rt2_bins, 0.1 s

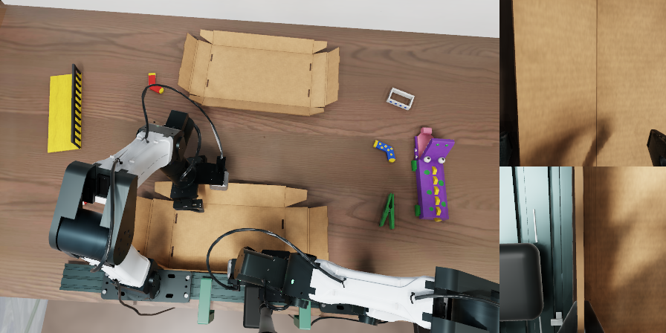R 40 -18 40, 4 22 -97, 100 1 4, 2. L 223 147 32, -20 -34 -92, -98 -2 22, 87. Camera 10 23 925, 31 1 -95, 6 -100 1

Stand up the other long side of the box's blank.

0 128 128 128 128 128 128 255 128 128 128 128 128 128 10
